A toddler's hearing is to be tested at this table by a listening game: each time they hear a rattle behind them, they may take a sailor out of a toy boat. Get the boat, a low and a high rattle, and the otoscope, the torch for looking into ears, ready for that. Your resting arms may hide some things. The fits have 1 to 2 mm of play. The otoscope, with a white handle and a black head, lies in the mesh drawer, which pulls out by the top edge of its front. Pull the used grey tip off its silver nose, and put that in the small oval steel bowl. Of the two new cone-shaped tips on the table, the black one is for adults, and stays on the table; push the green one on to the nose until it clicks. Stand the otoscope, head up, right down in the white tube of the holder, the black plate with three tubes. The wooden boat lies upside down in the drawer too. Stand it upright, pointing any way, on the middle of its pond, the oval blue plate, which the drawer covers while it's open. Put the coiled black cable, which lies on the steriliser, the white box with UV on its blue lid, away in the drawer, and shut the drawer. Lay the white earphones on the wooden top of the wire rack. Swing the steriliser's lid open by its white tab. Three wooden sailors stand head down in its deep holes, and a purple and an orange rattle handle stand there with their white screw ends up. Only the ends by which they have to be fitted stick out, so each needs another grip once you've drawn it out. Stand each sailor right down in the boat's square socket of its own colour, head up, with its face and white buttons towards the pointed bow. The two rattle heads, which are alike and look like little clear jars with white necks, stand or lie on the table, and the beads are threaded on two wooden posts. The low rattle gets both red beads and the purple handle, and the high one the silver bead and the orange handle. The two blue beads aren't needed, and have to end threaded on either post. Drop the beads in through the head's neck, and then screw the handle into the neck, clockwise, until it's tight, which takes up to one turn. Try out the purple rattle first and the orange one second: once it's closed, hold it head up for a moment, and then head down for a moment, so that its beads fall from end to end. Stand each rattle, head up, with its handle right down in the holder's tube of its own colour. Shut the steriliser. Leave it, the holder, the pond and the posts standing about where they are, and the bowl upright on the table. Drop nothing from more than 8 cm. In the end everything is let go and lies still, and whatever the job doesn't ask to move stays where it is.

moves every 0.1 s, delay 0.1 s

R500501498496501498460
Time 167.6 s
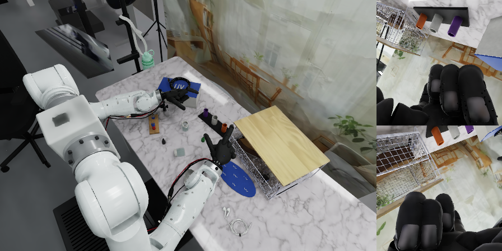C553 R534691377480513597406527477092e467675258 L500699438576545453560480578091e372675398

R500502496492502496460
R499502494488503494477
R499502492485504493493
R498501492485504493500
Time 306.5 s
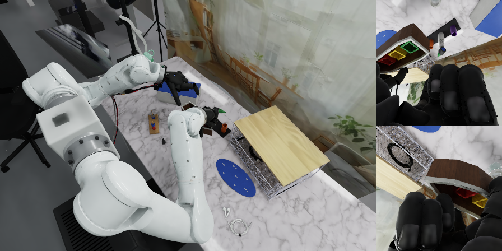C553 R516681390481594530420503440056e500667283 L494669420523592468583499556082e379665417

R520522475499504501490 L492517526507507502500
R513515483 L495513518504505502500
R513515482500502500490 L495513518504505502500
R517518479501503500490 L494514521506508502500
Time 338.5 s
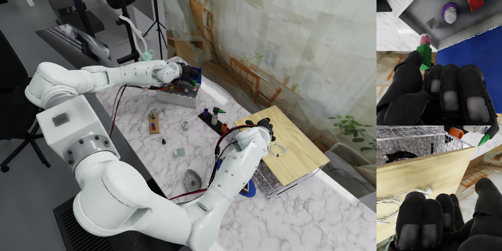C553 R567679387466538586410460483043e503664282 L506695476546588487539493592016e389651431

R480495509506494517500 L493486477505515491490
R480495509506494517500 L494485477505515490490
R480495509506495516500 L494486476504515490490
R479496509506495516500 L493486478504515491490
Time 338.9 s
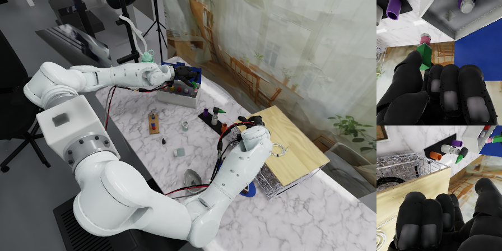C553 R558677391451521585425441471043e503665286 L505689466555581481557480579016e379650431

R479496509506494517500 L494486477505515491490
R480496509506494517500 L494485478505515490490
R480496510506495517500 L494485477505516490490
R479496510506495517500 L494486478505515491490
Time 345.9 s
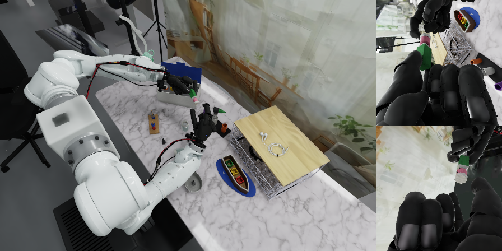C553 R509665398457443570410534473035e449680295 L502659419558493419566563542016e369636436

hold
hold
hold
hold
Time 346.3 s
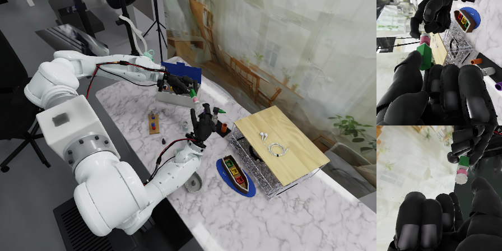C553 R509665398457443570410534473035e450680295 L502659419558493419566563542016e369636436

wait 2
R498498505500500497500
R496496511499500494500
R495494514500500495500e516501500
R496495512500500497500e517502497
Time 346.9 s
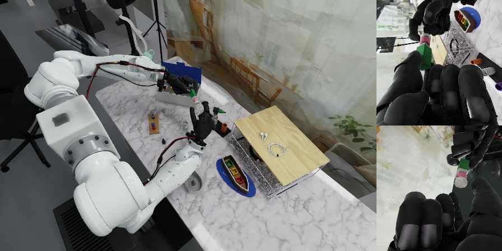C553 R509663402456445571411539474035e452680296 L502659419558493419566563542016e369636436

R493498511499499497500
R496499506
R497499505
R497498506e508500498
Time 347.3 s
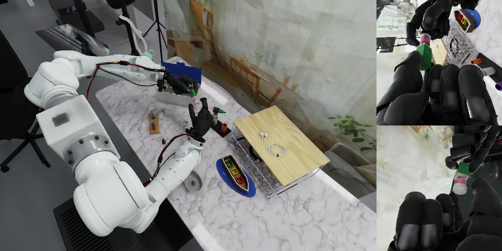C553 R507663404454447571413541473035e456680296 L502659419558493419566563542016e369636436

R496498508e510500498
R495499508
R496499506
R498499503
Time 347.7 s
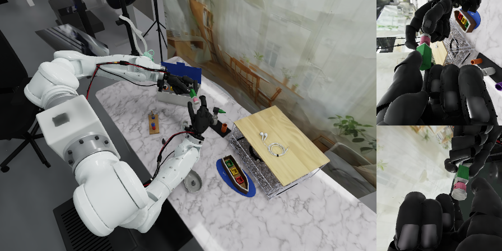C553 R506662407454447571413541473035e458680296 L502659419558493419566563542016e369636436

R499499502
hold
hold
R499501501500500500466
R499501501500500500466
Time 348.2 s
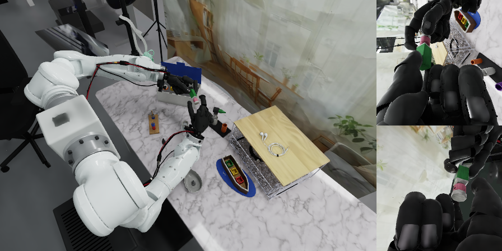C553 R506662407454447571413541474017e458680297 L502659419558493419566563542016e369636436

R499500500500499500488
R499500500500499500488
R500500500500500500488
hold
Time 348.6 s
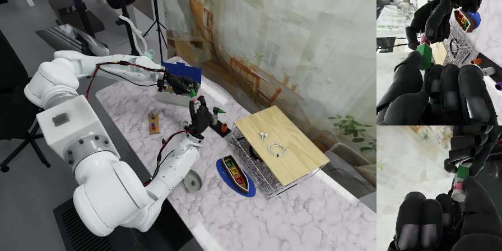C553 R506662407454447571413541473016e458680297 L502659419558493419566563542016e369636436

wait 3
L499500500500500500524
L499500500500500500524
L500500500500500500514
hold
hold
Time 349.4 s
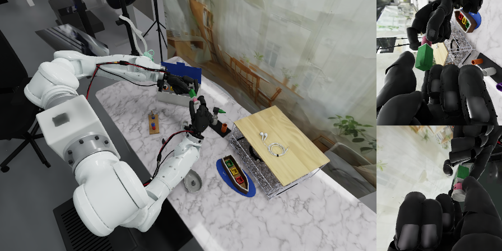C553 R506662407453447571413541473016e457680296 L502658418558493419566562542032e368636436

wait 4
R503504496495501500490 L495498512
R507508493491503500490 L490496524501500501500
R512511487487505500490 L488504533507499504500
R513512485484505500490 L489512532512499507500
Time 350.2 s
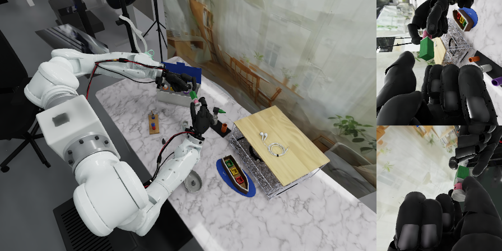C553 R508665406456456578412537471016e456681292 L499659426558498418564563544033e367634436

R509506488490504500490 L493509520508499505500
R508506489491504500490 L494510518509499505500
R511511488486504500490 L491518523513500508500
R510508488489504500490 L493513520510499506500
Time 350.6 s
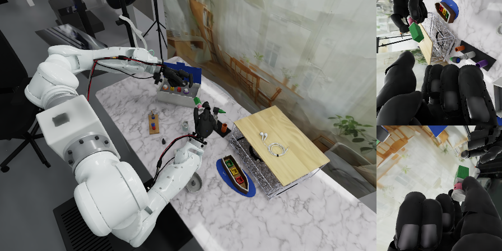C553 R512670401461472588410532470016e453681285 L495665435558517420557561555033e366631437

R510506488490504500490 L494513520510499506500
R511510488486504500490 L491518523513499508500
R509507489489504500490 L493513519509499506500
R509507489489504500490 L493513519509499506500
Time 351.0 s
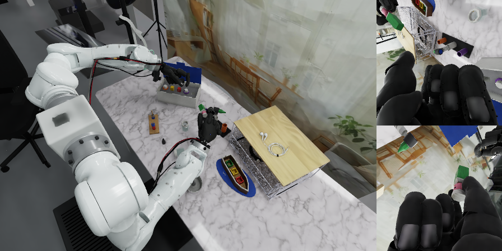C553 R517673397466487593408527470016e452680279 L492671443557534425551557564033e366629437

R511511488486504500490 L492518524513499509500
R509507489490504499490 L494513518510500507500
R509506489489504499490 L495512517509500506500
R511511488485504500490 L492518521513500507500
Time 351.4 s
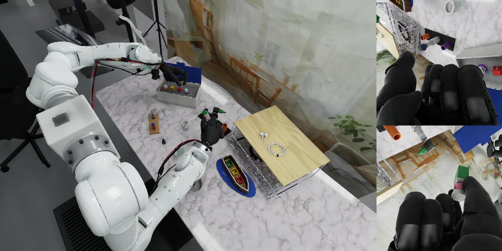C553 R520677394471501596407522471016e451680276 L489677451553550432545552573033e366628438

R510506490490503499490 L494514516509499506500
R509506490490504499490 L494514516509499506500
R511511487485505500490 L493517522513500508500
R509506490489503500490e507499492 L495514516509500506500
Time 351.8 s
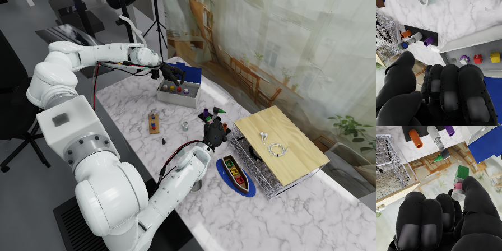C553 R525682389477523595405516473016e453680273 L484685461546569444538542583033e368628438

R510506491490504500490 L496514516509500506500
R512509489486505500490 L493519522513499508500
R508504492490503499490 L494514516509499506500
R509503492490503499490 L495514515509500506500
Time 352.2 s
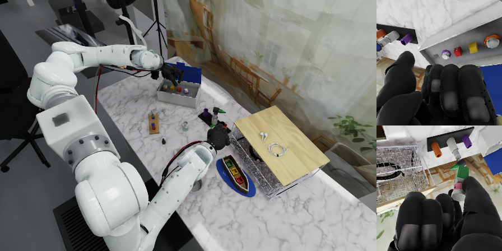C553 R529686385482538591404512476016e455679272 L481691469540580455533533588033e370629439

R511510490486504500490 L493518522513500508500
R509504493490503499490 L495515515509499506500
R509504493489503499490 L494516515509499506500e507508499
R512509490486504500490 L493519522513500508500
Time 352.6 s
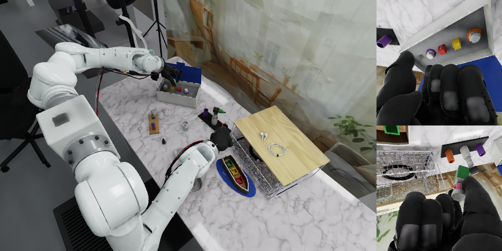C553 R533690381487554583402507480016e459680272 L478697478531590471529520593033e373630439

R510504493490503499490 L494517515508499507500
R510504493490503499490 L494517515508499507500
R512509490486504500490 L493518522513500508500
R510505493490503499490 L495516515509500506500
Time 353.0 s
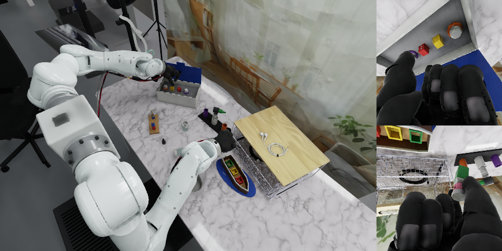C553 R537694377491569572401504484016e465679273 L474704487520597487527508596033e376633439

R510506492489504499490 L497513511507500505500
R513512488484505500490 L496512515509500505500
R515512488482505500490 L498509509505500503500
R516511488482505500490 L500504501
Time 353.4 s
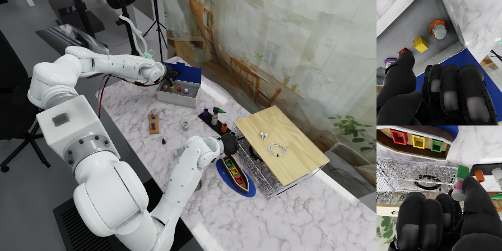C553 R541698373495581559401502489016e470679276 L472709491514599496526501597033e379634439

R515513489484505500490 L502500499
R515514490485505499490 L502500499
R510517493489503500490 L502500499
R506517498494502500490 L502500499
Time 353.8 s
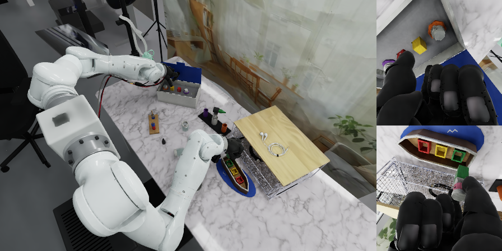C553 R547705368499593538400501496016e478678281 L472709492514599496526500597033e379635439

R504516498496501500490
R502509499
R501506500
R500507500
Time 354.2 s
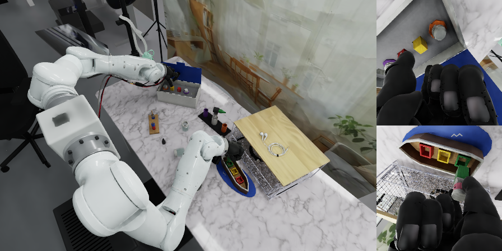C553 R549710367500594535400501497016e478678282 L473709492514599496526500597033e380635439

R500509500
R499509500
R499508500
R499509500
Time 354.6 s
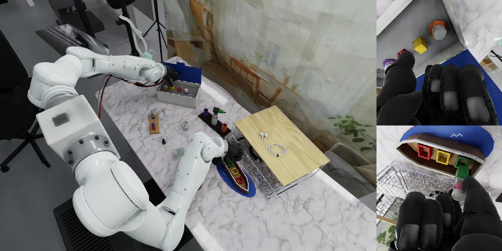C553 R549713367500594535400501497016e478678282 L473709492514599496526500597033e380635439

R499508499
R499505499
R499502500
hold
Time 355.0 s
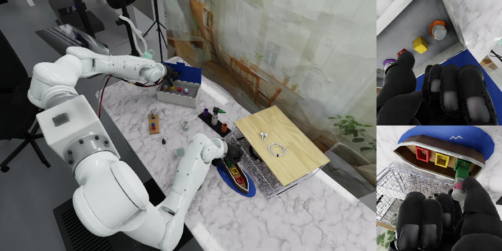C553 R549715367500594534400501497016e477678282 L473709492514599496526500597033e380635439

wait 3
R501503500499500500490
R503506501
R503504501
R503503501499500500490
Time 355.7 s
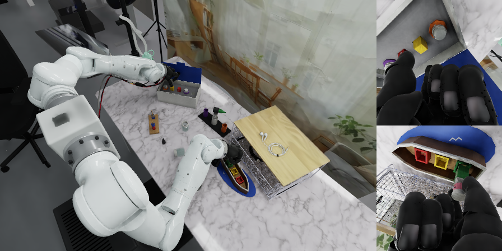C553 R549717367499594533400500497016e477678283 L473709492514599496526500597033e380635439

R502504501
R501505501
R501505501
R500506501
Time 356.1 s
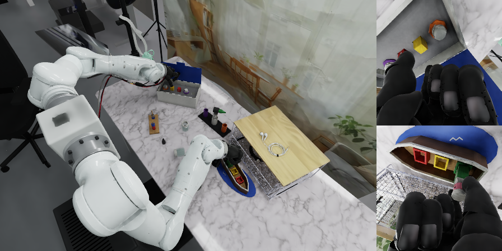C553 R549719367499594533400500497016e477678283 L473709492514599496526500597033e380635439

R500507500
R500506500
R500506499
R500507500
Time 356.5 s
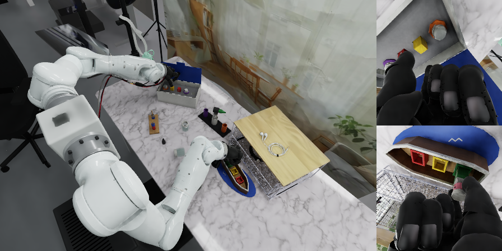C553 R550721367500594533400501497016e477678283 L473709492514599496526500597033e380635439

R500506499
R499506499
R500507500
R500507500
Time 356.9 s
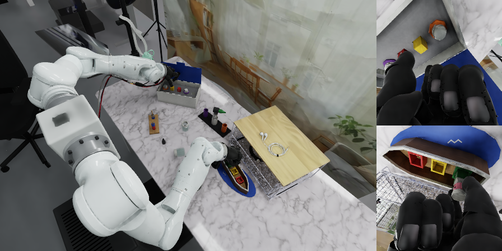C553 R550724367500594533400501497016e476678284 L473709492514599496526500597033e380635439

R500504499
R499501499
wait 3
L499508500
L499516500
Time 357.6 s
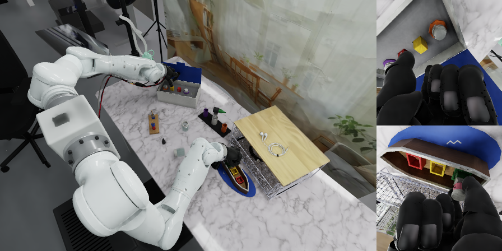C553 R550724367500594533400501497016e476679284 L473710492514599496526500597033e380635439

L497517498
L498514498
L499512499
L499512499
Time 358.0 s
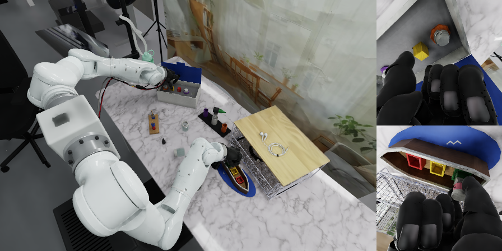C553 R549724367500594533400501497016e476679284 L473715492514599496526500597033e381637438

L498508499
L498507499
L499507499
L499509499
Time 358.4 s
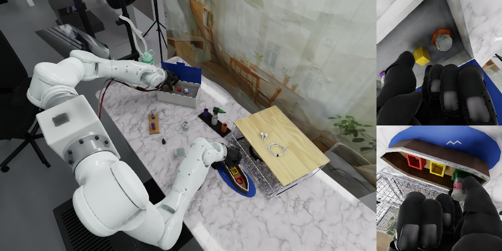C553 R549724367500594533400501497016e476679284 L473717492514599496526500597033e382638438

L499509499
L499507499
L499504499
L499502499
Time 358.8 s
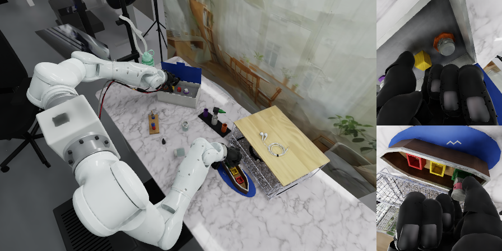C553 R549724367500594533400501497016e476679284 L473720492514599496526500597033e382639437

L499502499
hold
hold
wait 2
R500501500500500500518 L500500500501499500465
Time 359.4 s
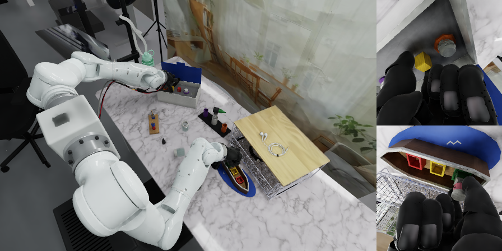C553 R549724367500594533400501497016e476679284 L473720491514599496526500597033e382640437

R500501500500500500518 L500500500501499500465
R500501500500500500512 L500500500500500500488
R502497502 L500500500500500500488
R502497502 L500500500500500500488
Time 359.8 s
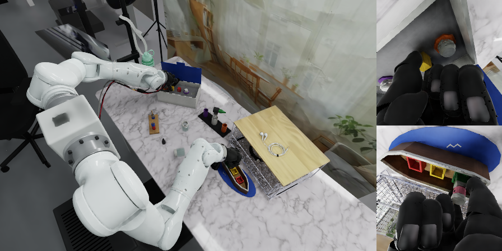C553 R549725367499595532400500498026e476679284 L473720491514599497525500597017e383640437

R502497502
R501497502
R501498502
R501498501
R501485501
R501472501
R497468505506497498500 L499487500
R491471507512495497500 L499474500
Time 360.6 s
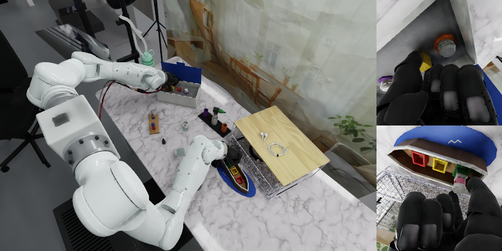C553 R549718368499594534400500496027e476678283 L472720491514599496526500597017e382639437

R485479505515495497500 L501465501
R482482506516494497500 L502462502
R482484506516494497500 L502460500499500499490
R483485506516495497500 L503460497497500499490
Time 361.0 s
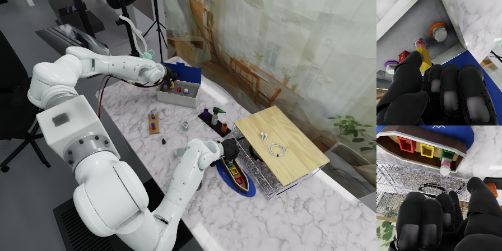C553 R542707373499582557401507487027e470679275 L472706490513599495526502597017e379633439

R489491502510497498500 L504470498
R488490502510496498500 L508480487492500498490
R484484507515494497500 L510486474484499497490
R489492502509497499500 L509488485490500497490
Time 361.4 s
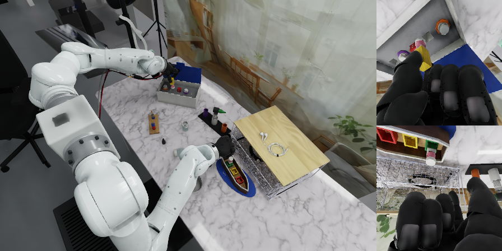C553 R536701376497569572403514482027e464679269 L475698483516597480526515595017e377630440

R489493502509497499500 L508488486490500498490
R485484507515494497500 L509489476484499498490
R482484507517494497500 L514485472483500496490
R483485507517494497500 L515485471483500496490
